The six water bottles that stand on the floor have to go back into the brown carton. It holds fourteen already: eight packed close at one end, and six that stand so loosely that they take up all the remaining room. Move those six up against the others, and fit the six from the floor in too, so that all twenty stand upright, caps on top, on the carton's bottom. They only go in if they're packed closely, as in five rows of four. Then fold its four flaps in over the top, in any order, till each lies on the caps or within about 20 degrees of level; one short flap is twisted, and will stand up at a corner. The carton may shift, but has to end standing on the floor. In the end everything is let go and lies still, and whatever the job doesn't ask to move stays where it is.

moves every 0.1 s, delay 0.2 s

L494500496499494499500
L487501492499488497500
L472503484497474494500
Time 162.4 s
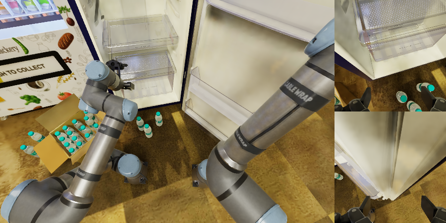C558 R612594327502588548600502493088 L433669391503589546600500495088

L459504477496462491500
L445507471495450488500
L435510467494441486500
L428513467493435485500
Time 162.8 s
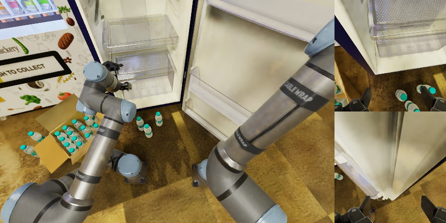C558 R612594327502588548600502493088 L427670388499590544599495513088

L424516468493431484500
L423519471493429484460
L423521474493429483460
L425523477493429483460
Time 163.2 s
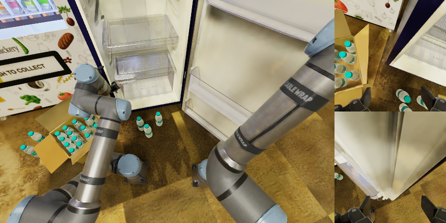C558 R612594327502588548600502493088 L411673380489593536578486561088

L427525481492429483490
L428527484492429483474
L429529487492428483490
L428531490492428483500
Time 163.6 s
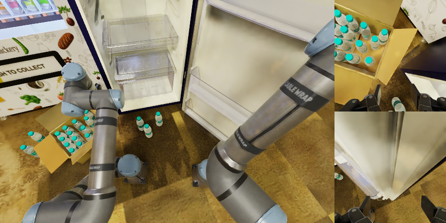C558 R612594327502588548600502493088 L393679374485596522528483594052

L428533492492428484500
L433532495493434485500
L438530497494440486500
L451525498495453489500
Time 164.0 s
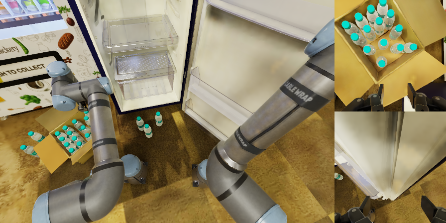C558 R612594327502588548600502493088 L376686371490599508467489594046

L462519499496464492500
L476513500497477495500
L486507500498487497500
L493504500499493498500
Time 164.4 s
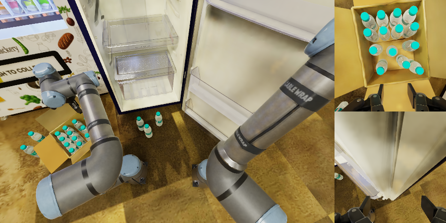C558 R612594327502588548600502493088 L363693370499600500429499570046

L496501500500497499500
hold
hold
hold
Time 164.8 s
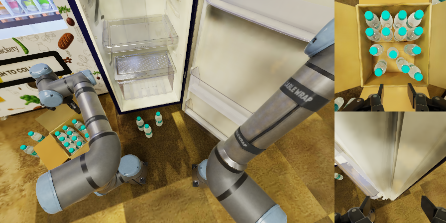C558 R612594327502588548600502493088 L361694370500600500425500566046

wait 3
L501508495
L502516489
L504532477
L506546467
L508558458
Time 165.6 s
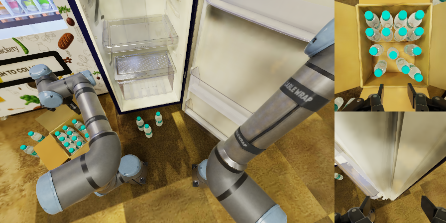C558 R612594327502588548600502493088 L361696368500600500425500566046

L509567452
L509569451
L509568451
L507557459
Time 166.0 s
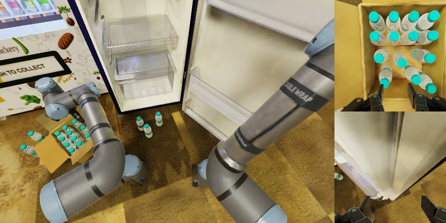C558 R612594327502588548600502493088 L363708360500600500425500566046

L506546467
L504531478
L503519486
L502510492
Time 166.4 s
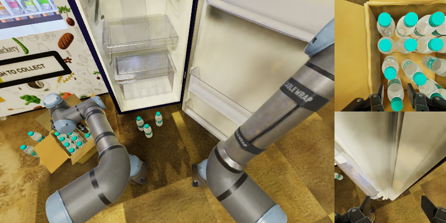C558 R612594327502588548600502493088 L365722350500600500425500566046

L501505496
L501503497
L501502498
hold
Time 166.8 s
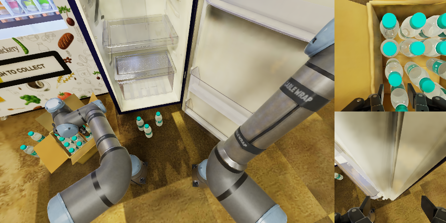C558 R612594327502588548600502493088 L365725348500600500425500566046

hold
hold
hold
hold
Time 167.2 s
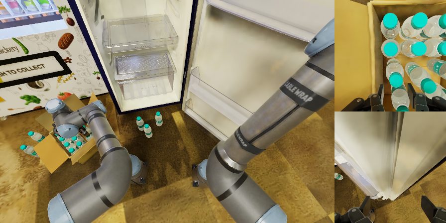C558 R612594327502588548600502493088 L365725347500600500425500566046

L499508499
L498518498
L498524498
L498528498
L499525499
L499522499
L499515500
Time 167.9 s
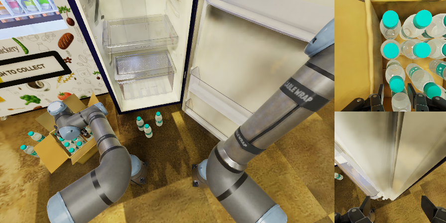C558 R612594327502588548600502493088 L365731347500600500425500566046

L499510500
L500505500500499500474
L500503500500499500474
L500501500500499500474
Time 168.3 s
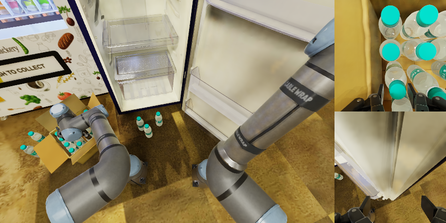C558 R612594327502588548600502493088 L365734347500600500425500566046

hold
L500501500500500500489
L500501500500500500490
L500501500500500500490
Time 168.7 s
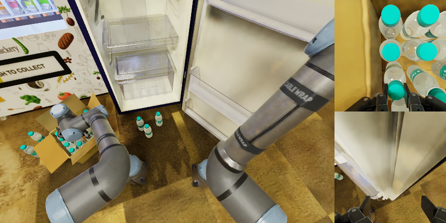C558 R612594327502588548600502493088 L365735347500600500424500565030

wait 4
L501495499
L501489499
L500490494
L498490490
L497493489
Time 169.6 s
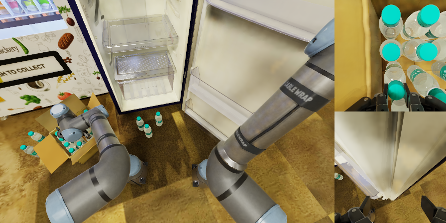C558 R612594327502588548600502493088 L365734347500600500424500565030

L497496488
L498500491
L499503494
L500506496
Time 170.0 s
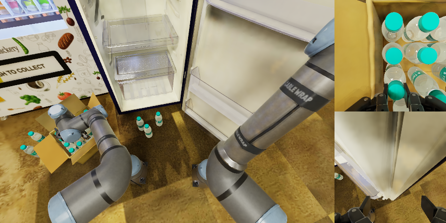C558 R612594327502588548600502493088 L364733344500600500424500565030

L500507498
L500505500
L500504500
hold
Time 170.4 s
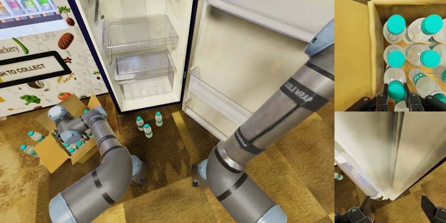C558 R612594327502588548600502493088 L364734343500600500424500565030

hold
hold
hold
hold
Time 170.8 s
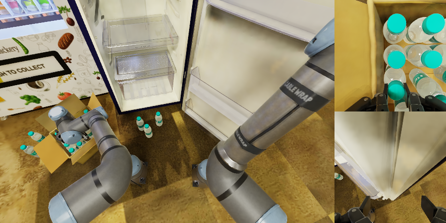C558 R612594327502588548600502493088 L364735343500600500424500565030

L500499500500501500514
L500499500500501500506
L500499500500500500506
L500499500500500500506
hold
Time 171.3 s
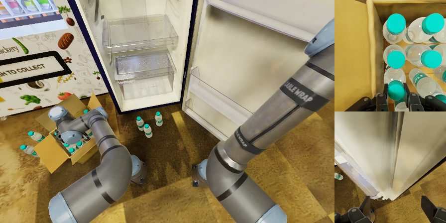C558 R612594327502588548600502493088 L364735343500600500424500566039

L500500500
L500500500
hold
hold
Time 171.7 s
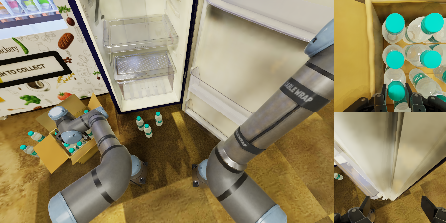C558 R612594327502588548600502493088 L364735343500600500425500566036

L500487500
L500475500
L499460502
L498448504
L490454518500500500510
L483462531500500500510
L477481542500500500510
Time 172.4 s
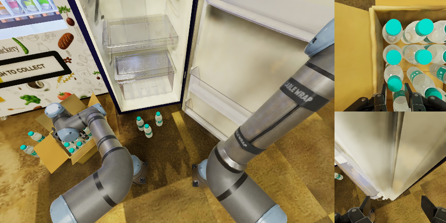C558 R612594327502588548600502493088 L364727344500600500424500566036

L473497550500500500510
L475509547
L476516544
L483514531
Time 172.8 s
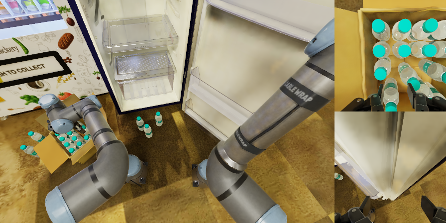C558 R612594327502588548600502493088 L359721352500600500424500566046

L489510520
L494506511
L497503506
L498501504
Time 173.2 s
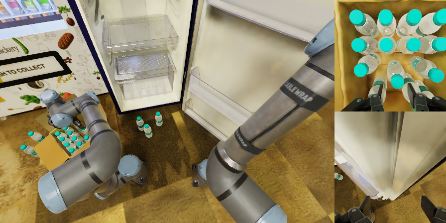C558 R612594327502588548600502493088 L354724360500600500424500566046

L499500502
hold
hold
hold
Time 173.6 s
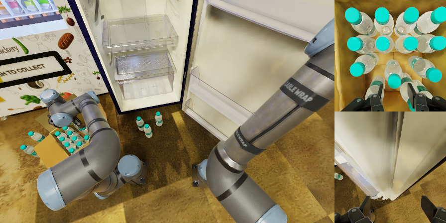C558 R612594327502588548600502493088 L353725362500600500424500566046

hold
L501510499
L502520498499500499500
L501527498
L501531499
L501528499
L501523499
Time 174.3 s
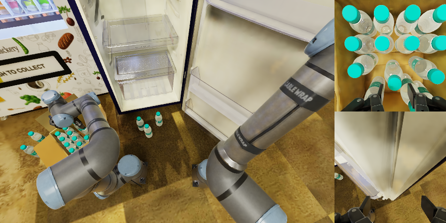C558 R612594327502588548600502493088 L353728361500600500424500565046

L501516499
L501510499
L501506499500500500474
L500504499500500500474
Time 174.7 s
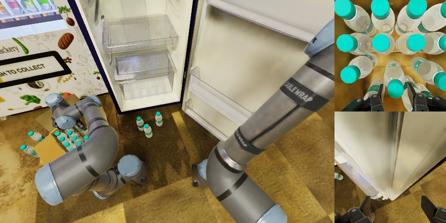C558 R612594327502588548600502493088 L354733361501600500424501565046

L500503499500500500474
hold
L500500500500500500490
L500500499500500500490
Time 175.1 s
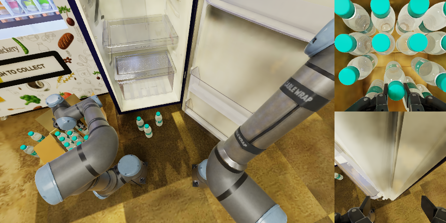C558 R612594327502588548600502493088 L354735361500600500424501565031

L501500499499500500490
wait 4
L501495499
L500489499
L500489492
L499490486
L499492479
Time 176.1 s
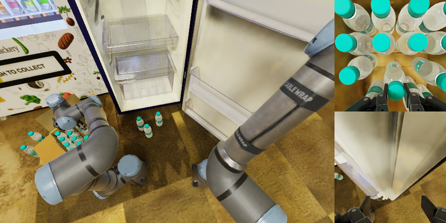C558 R612594327502588548600502493088 L354734361500600499424501565030

L499495474
L499497475
L499498478
L499501484
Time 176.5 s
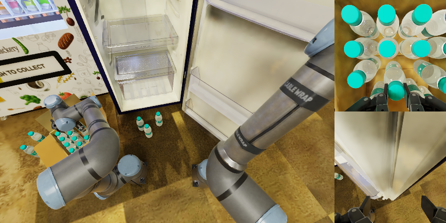C558 R612594327502588548600502493088 L354733356500600499424501565030

L500503490
L500505494
L499506497
L499504499
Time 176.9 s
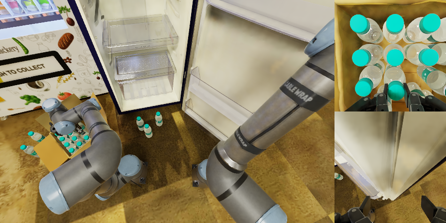C558 R612594327502588548600502493088 L354733353501600499424501565030

L499502499
hold
hold
hold
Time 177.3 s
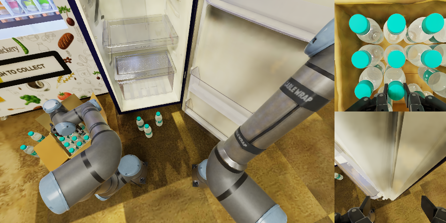C558 R612594327502588548600502493088 L354734352501600499424501565030

hold
L499499500500500500514
L500499500500500500506
L500499500500500500506
L500499500500500500506
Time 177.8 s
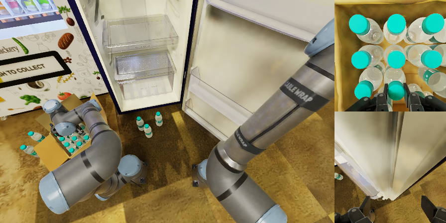C558 R612594327502588548600502493088 L354735352500600499424501565030

hold
hold
hold
hold
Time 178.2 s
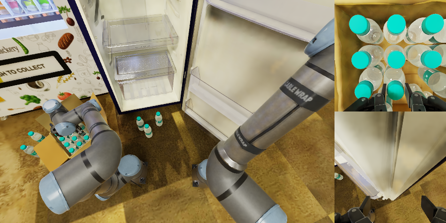C558 R612594327502588548600502493088 L354734352500600499424501565036

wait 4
L500486500
L500472500
L495457506
L491446511
L479457525501500500510
L469470536501500500510
L461489546501500500510
